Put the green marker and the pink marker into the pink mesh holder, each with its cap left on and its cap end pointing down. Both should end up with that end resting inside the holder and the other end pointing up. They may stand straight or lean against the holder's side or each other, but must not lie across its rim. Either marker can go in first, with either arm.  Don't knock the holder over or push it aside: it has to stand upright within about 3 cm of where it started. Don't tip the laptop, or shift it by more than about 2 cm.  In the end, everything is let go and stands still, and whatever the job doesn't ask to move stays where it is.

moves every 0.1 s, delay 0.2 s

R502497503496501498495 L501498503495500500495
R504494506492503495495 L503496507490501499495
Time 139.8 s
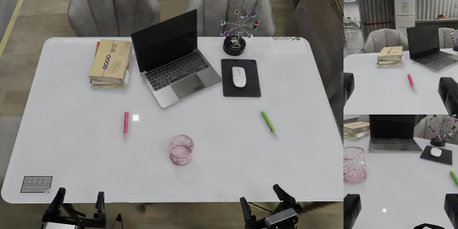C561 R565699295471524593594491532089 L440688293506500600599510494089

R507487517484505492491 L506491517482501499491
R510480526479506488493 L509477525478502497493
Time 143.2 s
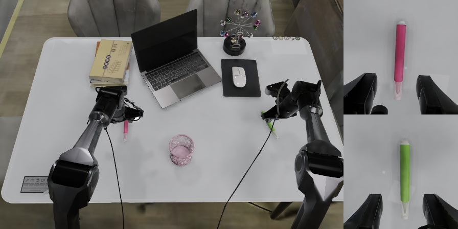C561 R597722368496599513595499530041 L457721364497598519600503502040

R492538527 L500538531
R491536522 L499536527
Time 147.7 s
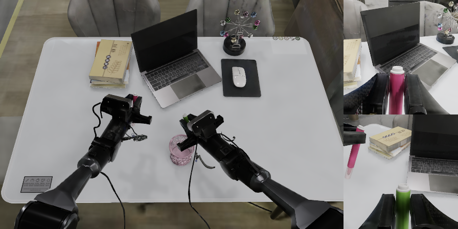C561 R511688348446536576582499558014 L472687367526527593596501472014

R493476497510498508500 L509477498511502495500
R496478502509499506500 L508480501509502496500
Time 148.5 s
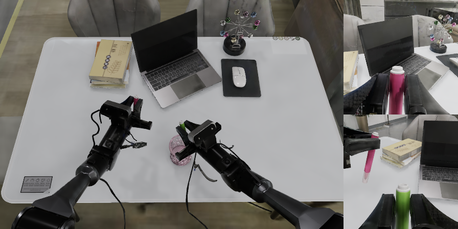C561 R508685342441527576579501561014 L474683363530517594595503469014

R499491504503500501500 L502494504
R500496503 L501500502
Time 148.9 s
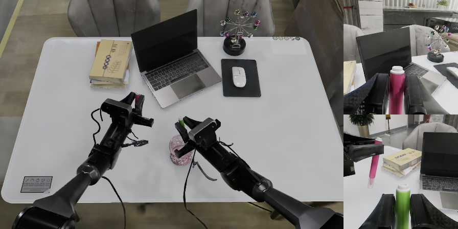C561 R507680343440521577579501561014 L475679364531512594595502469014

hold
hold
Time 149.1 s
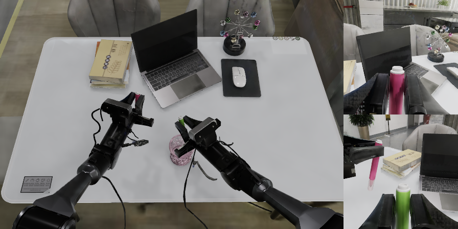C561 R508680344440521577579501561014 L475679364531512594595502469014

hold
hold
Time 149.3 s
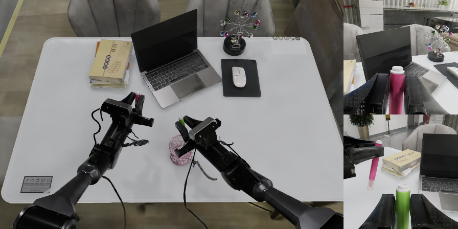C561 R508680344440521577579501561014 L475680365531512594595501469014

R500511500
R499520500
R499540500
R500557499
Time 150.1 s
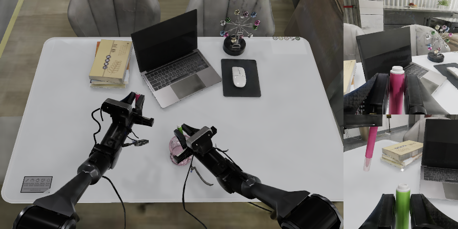C561 R507697344439521577578500562014 L475679365531512594595501469014

R502523497
R502515497
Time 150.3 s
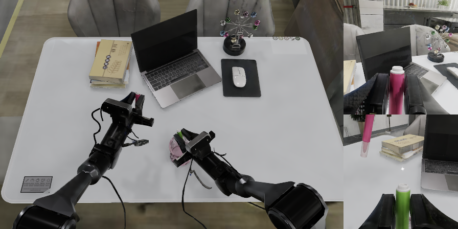C561 R507705344439521576578500562014 L475679365531512594595501469014

R502508497
R502505497
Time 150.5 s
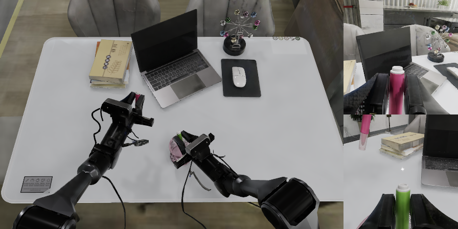C561 R507708344439521577578500562014 L475679365531512594595501469014

R502504496
R502503496
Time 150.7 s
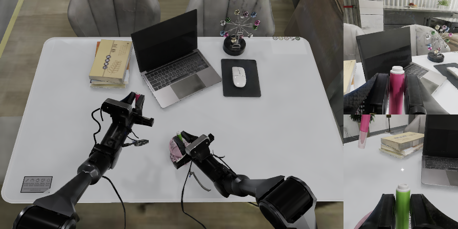C561 R507709344439520577578500562014 L475679365531512594595501469014

R502503496
R502503496
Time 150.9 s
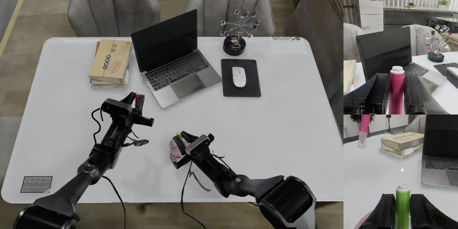C561 R507709344439520577578500562014 L475679365531512594595501469014

R502502497
R500501497
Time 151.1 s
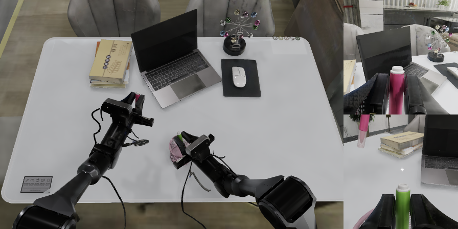C561 R507709344440521577579500562014 L475679365531512594595501469014

R499499498
hold
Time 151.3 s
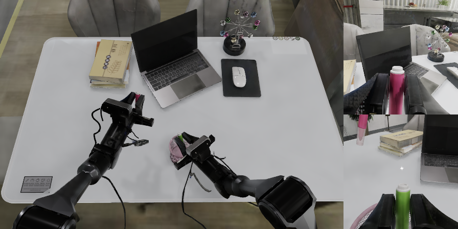C561 R508710344440521577579500561014 L475680365531512594595501469014

hold
hold
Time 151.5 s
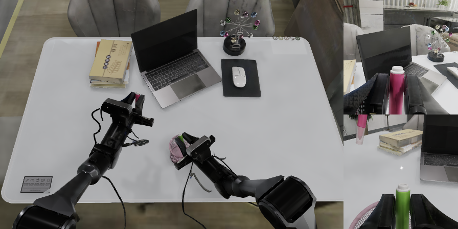C561 R508710344440522577579500561014 L475680365531512594595501469014

hold
R500499500500500501520
R500499500500500500520
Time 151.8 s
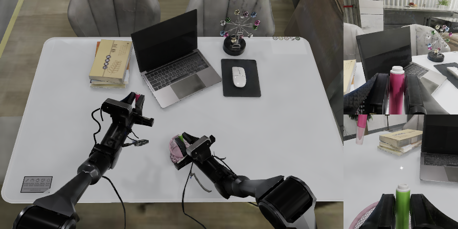C561 R508710344440522577579500561014 L475680365531512594595501469014

R500499500500500500511
hold
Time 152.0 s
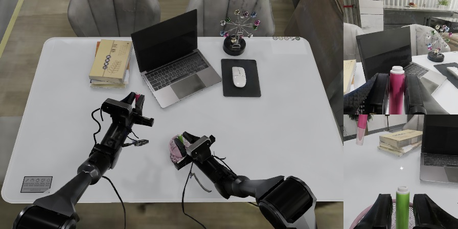C561 R508710344440521577579500561026 L475680365531512594595501469014

hold
hold
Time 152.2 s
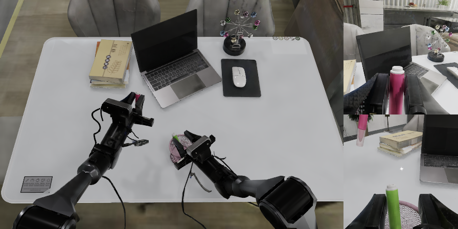C561 R508709344440521577579500561032 L475680365531512594595501469014

R503495497 L510500495501502501500
R505489494 L520500490501505501500
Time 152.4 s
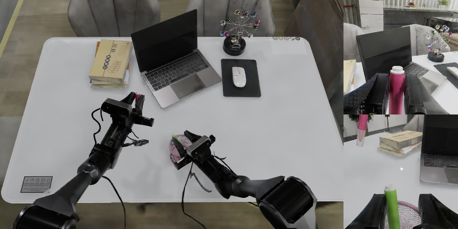C561 R508709344440521577579500561032 L475680365531512594595501469014

R518479492 L539501480502509503500
R529473491 L552501472502512504500
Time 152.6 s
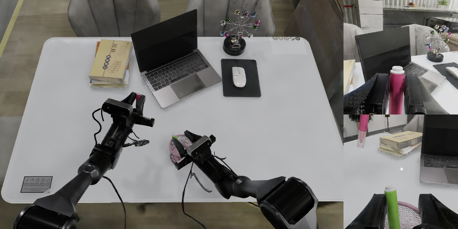C561 R508708343440520577579500561032 L477680364532512594595502468014

R548476500499507500500 L562501462503514505500
R562482510498513500500 L565500456504516505500
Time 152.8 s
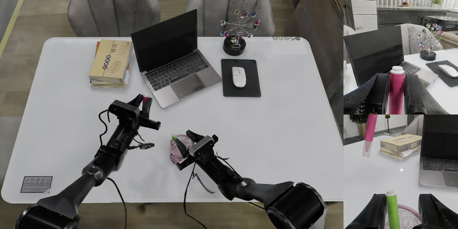C561 R511704342440520577579500561032 L484680361537512592593503463014

R570491519498520500500 L559500455504515505500
R573496524497525500500 L552498456505514504500
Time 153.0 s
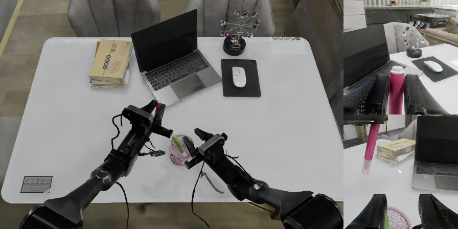C561 R518698342442519580581500559032 L495681355544513589589507455014

R565501524498522499500 L539497463504510503500
R561503523498520499500 L529497469504508502500
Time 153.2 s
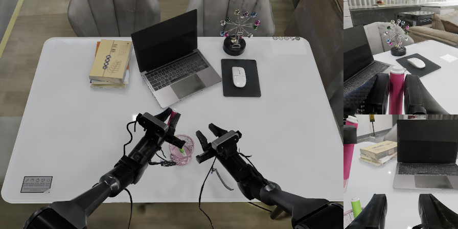C561 R530695345452518586587500549032 L506681348552513584584511447014

R546505518498514499500 L518497478503505501500
R534505514498509499500 L511497485502504500500
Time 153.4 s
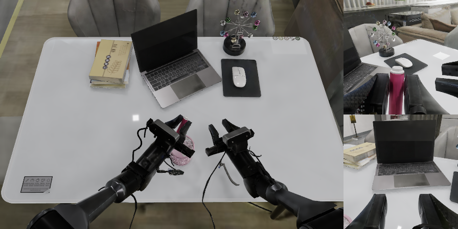C561 R540694350463519591593501538032 L513681343557513581580513442014

R520504510498505500500 L504497491
R511503507499503500500 L500497495
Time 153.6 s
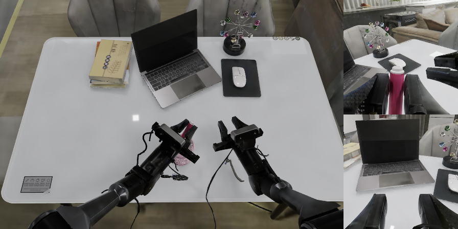C561 R547695352470519593595501531032 L517681339559513579578514439014

R503503505 L499497497
R502502505 L499497497
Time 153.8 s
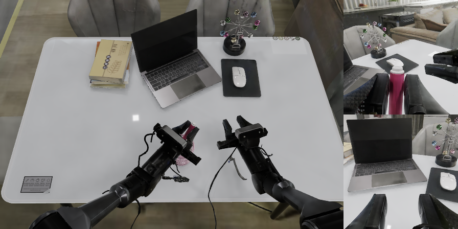C561 R550695353473520594596501528032 L517681339560513579578514439014

R502502505 L499497497
R502502505 L499497497
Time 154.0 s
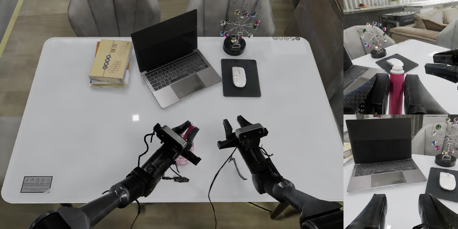C561 R550695353473520594596501528032 L517681338560513579578514439014

R502503504 L500497498
R501504502 L500498499
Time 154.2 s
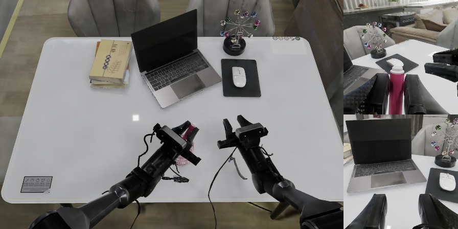C561 R551694354473519594596501528032 L517681338560512579578515439014

R500504501
R500502501
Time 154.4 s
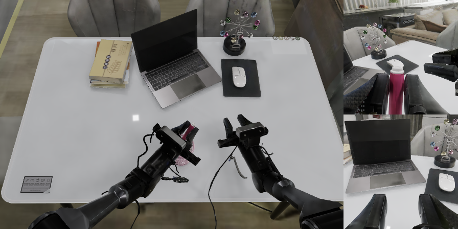C561 R551695354473519594596501527032 L517681338560512579578514439014

hold
hold
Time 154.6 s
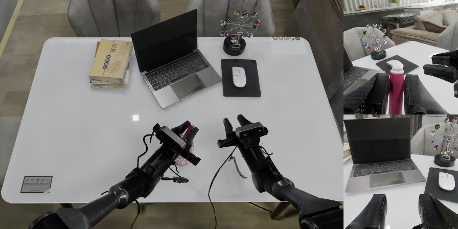C561 R551695354473520594596501527032 L517680338560511579578514439014

hold
hold
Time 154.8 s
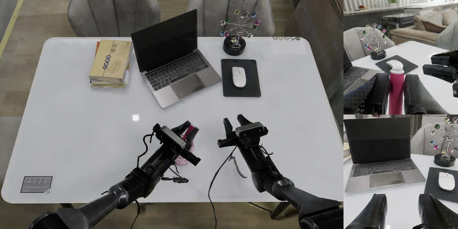C561 R551695355473520594596501527032 L517680338561511579577514438014

L500510500
L501519499
L502538499
L503555499
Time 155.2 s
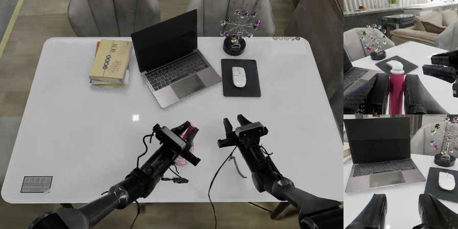C561 R551695355473520594596501527032 L517681338561511579578514439014

L502560499
L502557499
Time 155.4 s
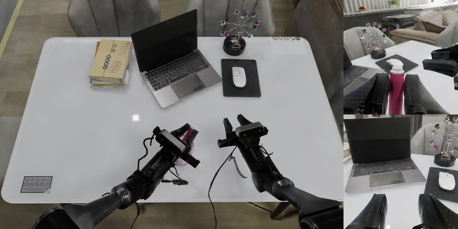C561 R551695355473520594596501527032 L517687338560510579578515439014

L501544499
L501534499
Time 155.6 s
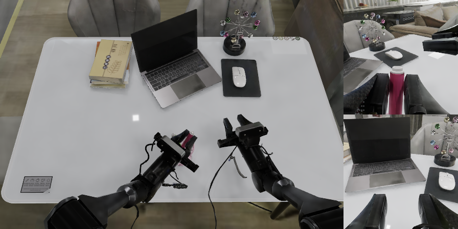C561 R551695355473520594596501527032 L517697338560512579578515439014

L501522499
L501515499
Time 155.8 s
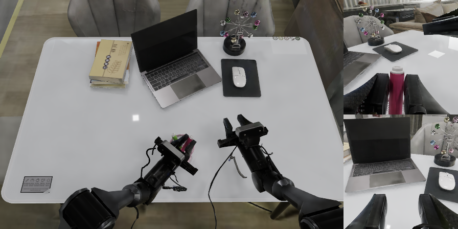C561 R551695355473520594596501527032 L517704337560512579578515439014

L501508499
L500505499
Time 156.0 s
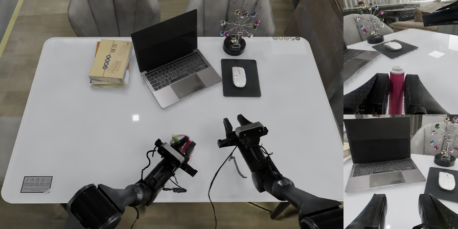C561 R551695355473520594596501527032 L517707337560511579578515439014

L500504499
L500504499
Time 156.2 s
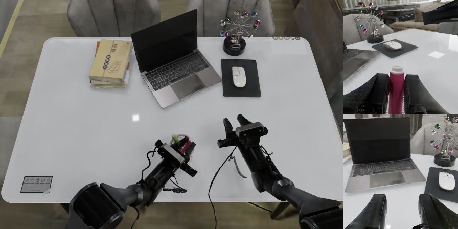C561 R551695355473520594596501527032 L517708337560511579578515439014

L500504499
L500504499
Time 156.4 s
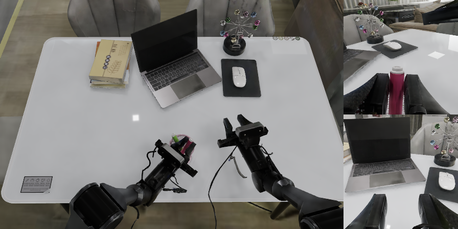C561 R551695355473520594596501527032 L517708337560510579578515439014

L500504499
L500502500
hold
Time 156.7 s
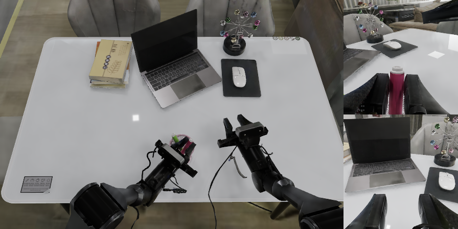C561 R551695355473520594596501527032 L517708337561511579577515439014

hold
hold
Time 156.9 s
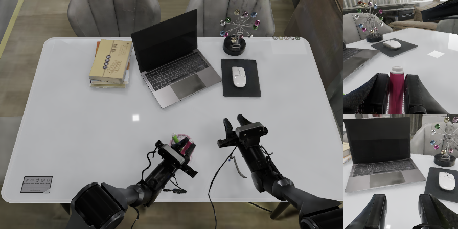C561 R551695355473520594596501527032 L517709337561511579577515438014

L500500500500500500519
L500500500500500500519
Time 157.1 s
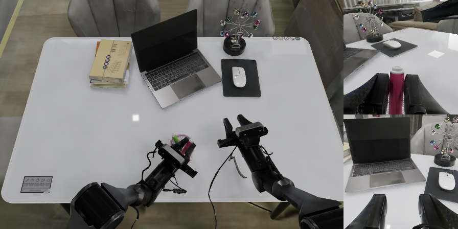C561 R551695355473520594596501527032 L517709337561511579577515438014

L500500500500500500512
hold
